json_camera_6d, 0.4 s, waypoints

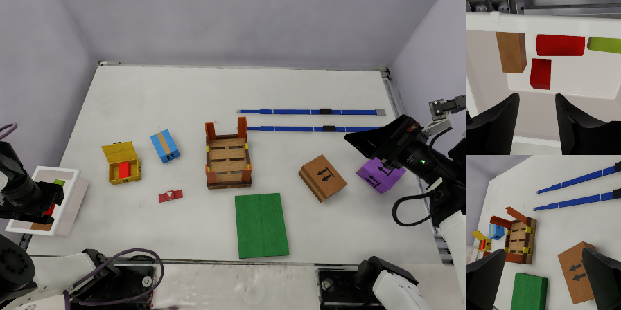R 298 -33 565, -45 -62 65, 74 14 65, 91. L -478 151 654, -33 50 80, 6 -83 55, 41. Camera 706, -1 -45 -89
{"right": {"position": [0.298, -0.033, 0.565], "rotation": [0.495, -0.775, -0.393, 0.743, 0.143, 0.653], "gripper": 0.091}, "left": {"position": [-0.478, 0.151, 0.654], "rotation": [-0.943, -0.226, -0.244, 0.057, -0.833, 0.550], "gripper": 0.041}}

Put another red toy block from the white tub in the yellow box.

{"right": {"position": [0.298, -0.033, 0.565], "rotation": [0.494, -0.776, -0.393, 0.743, 0.143, 0.654], "gripper": 0.092}, "left": {"position": [-0.481, 0.156, 0.664], "rotation": [-0.941, -0.230, -0.247, 0.067, -0.844, 0.532], "gripper": 0.041}}
